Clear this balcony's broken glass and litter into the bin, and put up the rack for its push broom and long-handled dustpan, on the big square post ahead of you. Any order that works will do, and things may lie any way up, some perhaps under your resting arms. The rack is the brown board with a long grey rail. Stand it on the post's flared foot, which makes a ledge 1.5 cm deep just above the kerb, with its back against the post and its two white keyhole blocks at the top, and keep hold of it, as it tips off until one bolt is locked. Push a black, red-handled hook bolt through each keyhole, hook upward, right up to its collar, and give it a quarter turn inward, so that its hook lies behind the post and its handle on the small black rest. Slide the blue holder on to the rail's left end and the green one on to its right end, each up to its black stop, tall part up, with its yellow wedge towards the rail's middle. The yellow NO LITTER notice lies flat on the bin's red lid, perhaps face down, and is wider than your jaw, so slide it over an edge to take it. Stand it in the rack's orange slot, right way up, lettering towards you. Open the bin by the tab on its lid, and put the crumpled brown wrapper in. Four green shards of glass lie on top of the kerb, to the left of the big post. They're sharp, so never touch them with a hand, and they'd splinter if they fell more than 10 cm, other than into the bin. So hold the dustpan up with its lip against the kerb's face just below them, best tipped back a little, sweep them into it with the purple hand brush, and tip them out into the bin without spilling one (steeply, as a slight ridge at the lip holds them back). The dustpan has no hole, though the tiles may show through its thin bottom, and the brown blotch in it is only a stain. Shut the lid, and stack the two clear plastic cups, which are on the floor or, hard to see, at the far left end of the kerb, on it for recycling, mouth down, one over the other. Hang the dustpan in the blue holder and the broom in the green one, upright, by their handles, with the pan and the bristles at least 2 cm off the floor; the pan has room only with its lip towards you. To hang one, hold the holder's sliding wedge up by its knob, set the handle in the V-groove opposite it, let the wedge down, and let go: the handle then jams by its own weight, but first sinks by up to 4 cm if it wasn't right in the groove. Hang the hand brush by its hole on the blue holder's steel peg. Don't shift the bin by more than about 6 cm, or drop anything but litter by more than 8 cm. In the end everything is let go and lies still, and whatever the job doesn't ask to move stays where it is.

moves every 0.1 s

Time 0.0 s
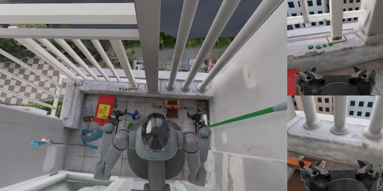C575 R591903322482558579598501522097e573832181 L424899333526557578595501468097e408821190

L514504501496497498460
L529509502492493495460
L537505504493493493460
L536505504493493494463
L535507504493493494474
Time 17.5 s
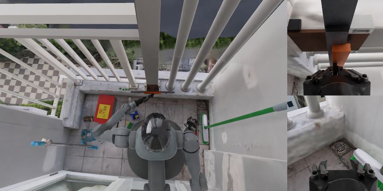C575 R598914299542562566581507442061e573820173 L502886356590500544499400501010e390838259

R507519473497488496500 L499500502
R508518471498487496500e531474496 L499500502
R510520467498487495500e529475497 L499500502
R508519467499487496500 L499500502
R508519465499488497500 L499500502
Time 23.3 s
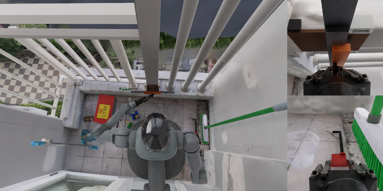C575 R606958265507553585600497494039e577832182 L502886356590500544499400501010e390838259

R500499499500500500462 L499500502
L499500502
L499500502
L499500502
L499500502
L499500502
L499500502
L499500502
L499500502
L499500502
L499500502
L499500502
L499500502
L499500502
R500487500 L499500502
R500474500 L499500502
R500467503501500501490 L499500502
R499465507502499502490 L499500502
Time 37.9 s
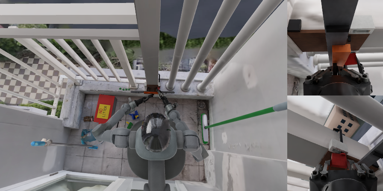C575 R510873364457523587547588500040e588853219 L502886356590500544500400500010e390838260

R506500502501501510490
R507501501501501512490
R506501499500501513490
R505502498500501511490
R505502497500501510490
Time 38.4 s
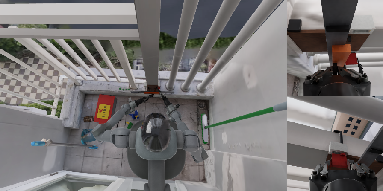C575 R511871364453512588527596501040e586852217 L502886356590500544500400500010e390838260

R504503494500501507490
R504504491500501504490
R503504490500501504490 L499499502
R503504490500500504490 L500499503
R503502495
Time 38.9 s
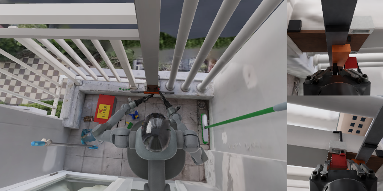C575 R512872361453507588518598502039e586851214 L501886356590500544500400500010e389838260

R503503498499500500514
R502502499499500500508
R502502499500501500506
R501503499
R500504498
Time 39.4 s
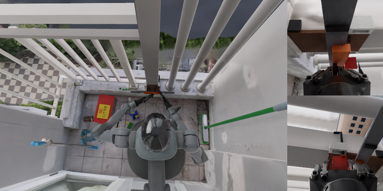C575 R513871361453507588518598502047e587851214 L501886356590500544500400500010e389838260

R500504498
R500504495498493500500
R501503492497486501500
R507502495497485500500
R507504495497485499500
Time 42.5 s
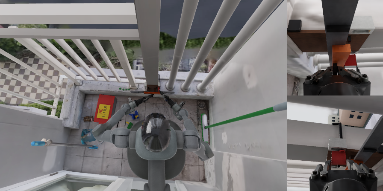C575 R513872360435507576514599503039e597849222 L502886356590500545500400500010e390838260

R502500508501501499490
R502500506
R502500503
R502500503
R502500503
R502500503
R502500502
R502500502
R502500502
R502500502
R502500502
R502500502
R502500502
R502500502
R502500502498502492490
R501500503497503484490
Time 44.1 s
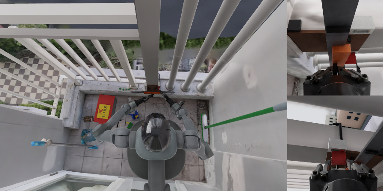C575 R512872362437513576522598501039e597850223 L502886356589500545500400500010e390838260

R502499503498502480490
R502500503499501479490
R502500502500501479490
R502500502500501480490
R501500502499500480490
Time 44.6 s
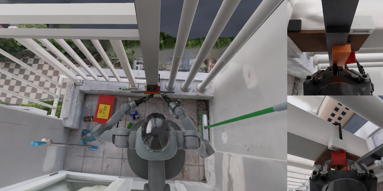C575 R511872362447537576555583498039e598850227 L502886356589500545500400500010e390838260

R501500502499500479490
R501501502500500479490e491508518
R501501502500501480490e489509519
R501501502499501480490
R501501501499500480490
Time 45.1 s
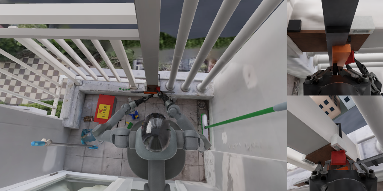C575 R511873362463555575581558497039e595854239 L502886356589500545500400500010e390838260

R501501501500500480490
R501502501500501479490
R501502501500501479490e491503538
R500502501499500480490e493500541
R501502501499499479490
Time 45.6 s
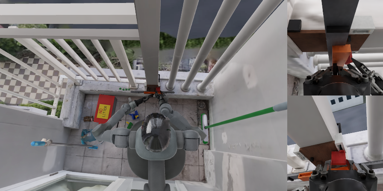C575 R510874362485566574597526496039e588857254 L502886356589500545500400500010e390838260

R501502501499500479490
R501503501500500479490e482500534
R501503501500500479490e463509508
R502502501500500487490
R501501501499502498490
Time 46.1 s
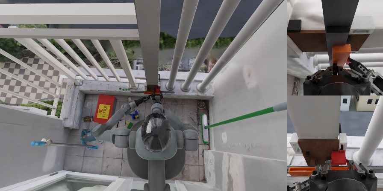C575 R510875362505568574600498496039e575860261 L502886356589500545500400500010e390838260

R502501501
R502501501
R502501501
R502501501
R502501501
R502501501
R502501501
R502501501
R502501501
R502501501
R502501501
R502501501500500499514 L499500500500500500514
R502501501500500499508 L499500500500500500514
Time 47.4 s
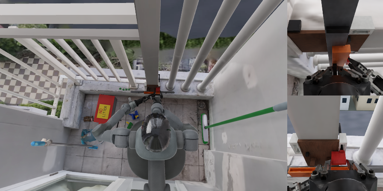C575 R510875362505568573600498495039e574860261 L502886356589500545500400500011e390838260

R502501501500499499507 L500500500500500500512
R498499499
R498498499
R498498499
R498498499
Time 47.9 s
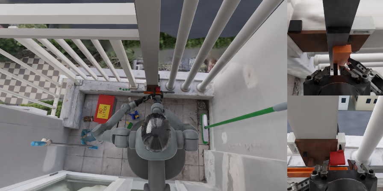C575 R511876362506568573600497495046e575860261 L501887356589500545500400500022e389837259

R497485500508499500500 L487498493
R497473501516499500500 L474498486
R501474501519497498538e534490502 L469504479501499503537
R505481501519496497538e537488499 L475506474502499504536
R513487503518495496528 L479508469505496507526
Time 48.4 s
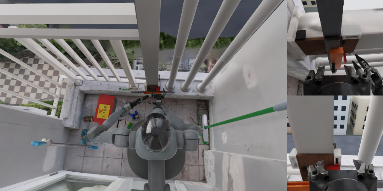C575 R514865365507543590600496494079e586856260 L487886352587501550504400495054e382830254

R517492504517495495510 L479510469509492511508
R520493504517496494500 L482513465508492511500
R518494503517496494500e526489483 L483513466508491511500
R510498501510497496500e512496482 L492510476504495506500
R512501500508499497500 L493512475502496506500
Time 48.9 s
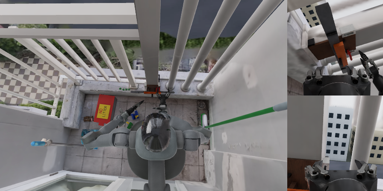C575 R523861368505515599599490497084e600851255 L475890342576506564524405481058e376822243

R513490503514498497500 L485515475505492509500
R510497501509498496500 L491517473502495507500
R509498500508498496500 L491516474501495507500
R510491501513498496500 L485516474503493509500
R510495501511498495500e507496493 L487519470501494508500
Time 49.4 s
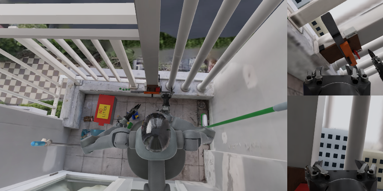C575 R529856369504494600599486496084e606847254 L466896334566510575540411478058e375819237

R509496500509498496500e505497493 L487518472499495509500
R510493499511499497500 L485519471498495510500
R511492500512499496500 L484520469498495510500e501491478
R510493499511499495500 L484520468497496510500e502491476
R509491499510499495500 L483520468496496510500
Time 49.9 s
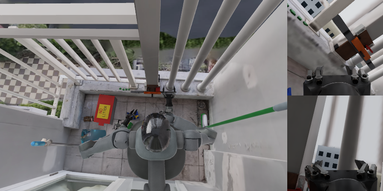C575 R535852369500471596598479493084e608846252 L454906322552523582560422483058e374814228

R508491499510499496500 L483518470495497511500
R505494499507500497500e498502494 L491513477496499507500
R505495499507500497500e496503492 L493512475495500506500e503491481
R505491497509499497500 L488517470494500509500e503488477
R508490498511500496500 L483519467493499510500
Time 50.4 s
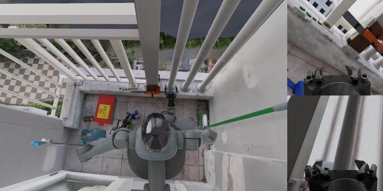C575 R539847368497455589596475490084e608846251 L444913312544536582573433490058e374807222

R505493499507500497500 L491512478495500506500
R504493499507500497500e496504494 L492512477495502507500e501489486
R504488496510499496500e494505493 L488515472493503510500e502486483
R507490497511500495500 L483518466491501510500
R506488496511501495500 L484515467492502510500
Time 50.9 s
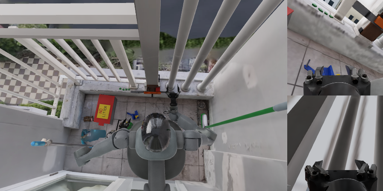C575 R542842366493440580594470486084e607847250 L434920301537551578584446495058e373801218

R503488495511501494500 L484515467492504510500
R502488495511500494500e493505496 L484515467492504510500e500484488
R501493498506500497500e492506491 L492509477495502506500e506491481
R502494497505501497500 L491509476494501506500
R498489493509500494500 L486511471492504508500
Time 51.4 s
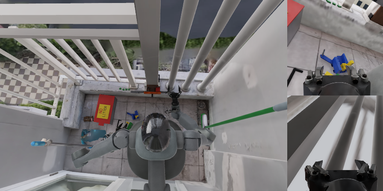C575 R543838363487429569591464480084e605848250 L424926291531563571592460496058e372794215

R499488493510501493500 L483513466491505510500e498484495
R500492496506501496500e494505494 L492509476494503506500e504492488
R498493494506501495500e493505491 L491508476494502505500
R496491491508501493500 L485511470493504508500
R496488491509501492500 L481513465491504510500
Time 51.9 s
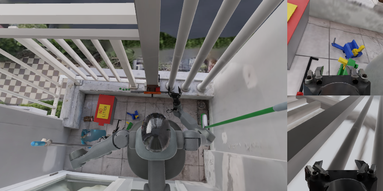C575 R542833359478422559586457474084e604849249 L414930280524574563596474494058e371789215

R497492495505501495500 L490509475493503506500e501493495
R495492493506501494500e497502494 L492509476493504506500e501494495
R490490487508501490500e497502492 L486513471492504509500
R493491489508502491500 L485514469491504509500
R489492488508502490500 L484516470490505510500
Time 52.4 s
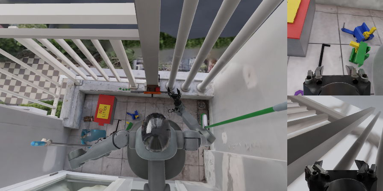C575 R538830354467419549578448467084e604849248 L405936270515583553599489490058e370786216

R486494486509502488500 L482519468489507512500
R489494488508501491500 L488515474491505509500
R487497489508500490500e499501496 L489517477490505509500
R481501486509500486500e499501494 L486522474488507511500
R489501492506501491500 L491515482492505508500
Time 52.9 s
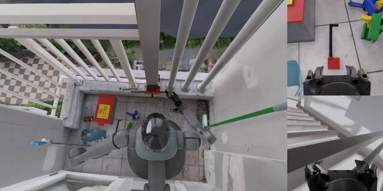C575 R531830348451422538566438458084e605848247 L396945261502592538598506482058e369788218

R486504492506501490500 L499506488496502503500
R478509487508500485500 L503502490
R475514487509499483500 L504501490
R474516487509499483500e503498502 L504501491
R473520489508499483500e502499502 L504501491
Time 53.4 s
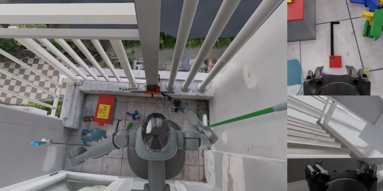C575 R521836342432432527550429450084e608846248 L395945261501593537598507481058e369788219

R474520490508499484500 L504501491
R484511494505499490500 L504501491
R484513494504499491500 L504501491
R476520491506498487500 L503501493
R481514493505498490500 L502501495
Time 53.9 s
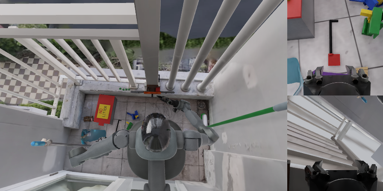C575 R509847338416449519533424444084e609845251 L396946259501593536598507480058e369788219

R483515493506498490500 L501500497
R478522491507498487500 L501500498
R481518494506498490500 L501500498
R482518493506497491500
R479523493508497489500
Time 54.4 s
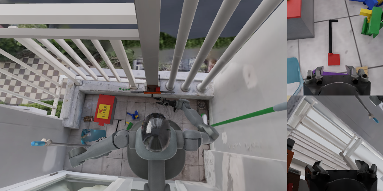C575 R501859334406466510520425437084e609845255 L396946259501593536598507480058e369788219

R479521493507498491500
R479521494507497492500
R478526493508496490500
R480524495508497491500
R480524493507496492500
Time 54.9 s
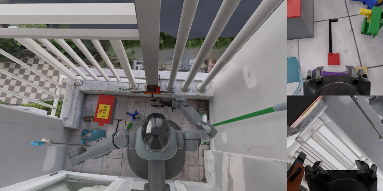C575 R491872331401483501511431428084e607845260 L396946259501593536598507480058e369788219

R478526493508496491500
R479525494508496491500
R480526494508495492500
R479527494509495492500
R479527494508495493500
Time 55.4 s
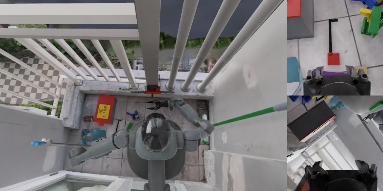C575 R482888329400501492506440420084e602847267 L396946259501593536598507480058e369788219

R479527493508495493500
R479529494509495493500
R479527494509494493500
R479528494509494493500
R479527493510494494500
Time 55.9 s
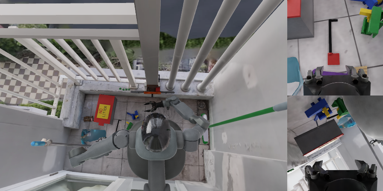C575 R474904326403518483506452412084e595849274 L396946259501593536598507480058e369788219

R480527492510495494500
R480527492510495494500
R480525492510494495500
R482522493510494496500
R487512495506497498500
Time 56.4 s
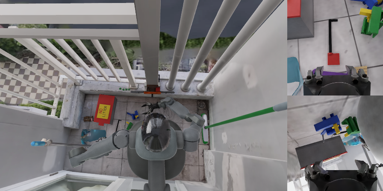C575 R467919323407532479510466407084e588850279 L396946259501593536598507480058e369788219

R489509495505498499500
R489511496506497499500e495496512
R489509495505497499500e495495515
R491508495505497498500
R492506494504497499500
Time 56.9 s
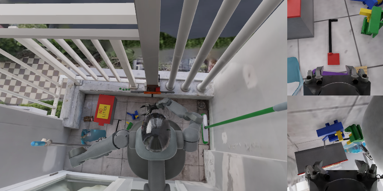C575 R464925321410537478512473405084e586849283 L396946259501593536598507480058e369788219

R492502497503498500500
R493502498503499500500
R493502498503499500500e498495511
R493502497503498501500e498494513
R495503496503497500500
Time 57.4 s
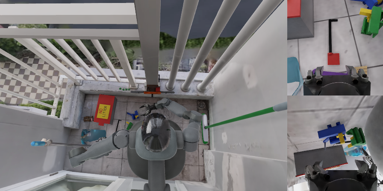C575 R462928320411539478514476404084e585848287 L396946259501593536598507480058e369788219

R495501496
R495497499
R496496500
R496496500
R496496499
R496496499
R496496499
R496496499
R496496499
R496496499
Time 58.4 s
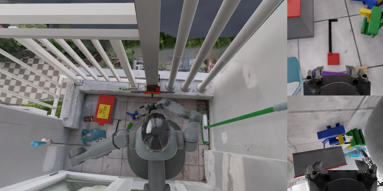C575 R461928320411540477514477404084e584848287 L396946259501593536598507480058e369788219

R498498500
hold
hold
R493512496506498498500
R488523493510495497500
R486522489509495497500
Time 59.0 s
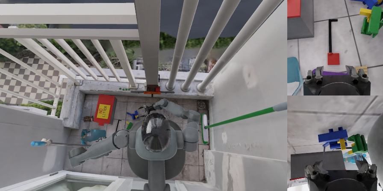C575 R459932319413543477517485403084e582848288 L396946259501593536598507480058e369788219

R492514495505497498500e492494515
R494511495504497499500e494491517
R497516494506496497500
R495514491505497498500
R495509495504498499500
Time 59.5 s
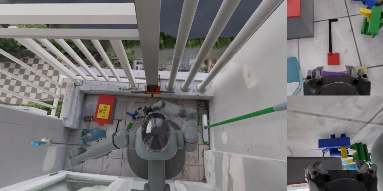C575 R455939317416549478522495403084e577846293 L396946259501593536598507480058e369788219

R496508496503498499500e494494512
R497507496502498499500e494492514
R499508495503498498500
R498508495503499499500
R497506495502498500500
